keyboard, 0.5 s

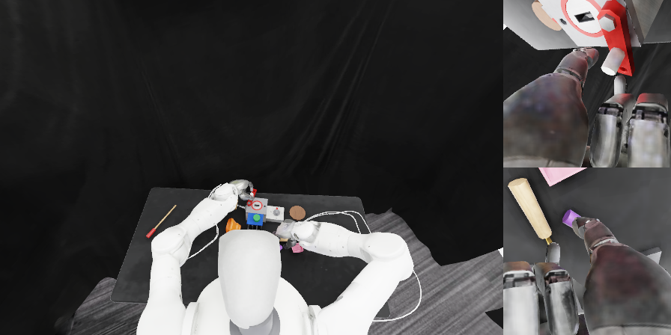R 147 1155 501, -4 100 -3, 56 0 -83, 29, tips -34 -75 201, -33 -112 199, -19 -75 100, -1 -79 94, 18 -86 82. L 2 1088 726, 50 86 9, -18 0 98, 35, tips -45 73 198, -45 118 198, -27 76 99, -7 78 93, 13 87 85. Camera 1209, 0 77 64, 100 0 0

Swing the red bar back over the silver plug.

R> d77 f8 w74 i4 e35 l16 z2 L> d1 f7 w1 x23 thumb 5 10 -4 index 4 -11 -3
